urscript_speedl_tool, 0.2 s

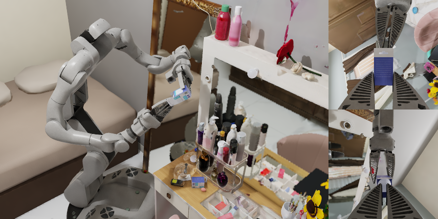R 37 899 1386, 75 -65 13, -65 -76 -9, 11. L 102 852 1397, 4 9 -100, 51 85 10, 51. Camera 1579, 0 56 83, 100 0 0

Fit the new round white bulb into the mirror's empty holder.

speedl(in_tool([0.000, 0.001, -0.001, 0.00, 0.00, 0.00]), a=5) # right
rq_move(229) # right
speedl(in_tool([0.000, 0.000, 0.000, 0.00, 0.00, 0.00]), a=5) # left
rq_move(151) # left
